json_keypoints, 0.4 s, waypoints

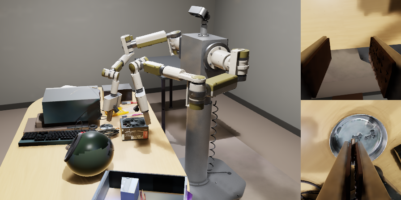R 551 -183 70, 18 -11 -98, 75 65 7, 3. L 430 225 211, -23 7 -97, -27 -96 -1, 40. Camera 944 1677 888, -32 -88 -34, -94 34 0
{"right": {"points": [529.0, -170.6, 187.2, 542.0, -190.7, 69.0, 559.0, -175.8, 70.5]}, "left": {"points": [457.7, 216.4, 327.9, 422.2, 196.3, 211.2, 438.2, 253.7, 211.6]}}

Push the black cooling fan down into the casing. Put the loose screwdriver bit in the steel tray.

{"right": {"points": [541.5, -165.7, 157.4, 557.9, -188.3, 40.3, 570.7, -173.0, 40.8]}, "left": {"points": [436.2, 308.6, 341.5, 410.8, 284.6, 222.9, 421.5, 343.0, 223.7]}}
